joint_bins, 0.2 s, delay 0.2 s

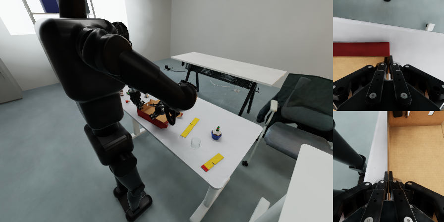R joints 46 -16 10 72 24 -17 -41, 271 -22 55, -12 56 -82, 99 15 -4, 4. L joints -90 -2 52 -96 -8 21 23, 267 136 52, 15 3 -99, -15 99 1, 6. Camera -128 -590 602, 55 60 -58, 74 -67 1

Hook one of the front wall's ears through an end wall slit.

128 128 128 128 128 128 128 64 128 128 128 128 128 128 128 0
